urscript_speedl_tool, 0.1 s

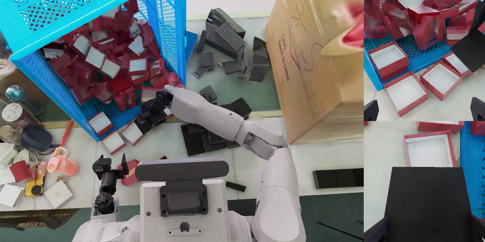R -169 1187 459, -45 88 -15, -59 -17 79, 74. L -301 1123 268, -4 38 92, 100 -1 5, 89. Camera 1327, -1 94 35, 100 1 0

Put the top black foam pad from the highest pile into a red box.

speedl(in_tool([0.031, 0.040, 0.071, 0.10, -0.01, -0.32]), a=5) # right
rq_move(51) # right
speedl(in_tool([0.000, 0.000, 0.000, 0.00, 0.00, 0.00]), a=5) # left
rq_move(3) # left
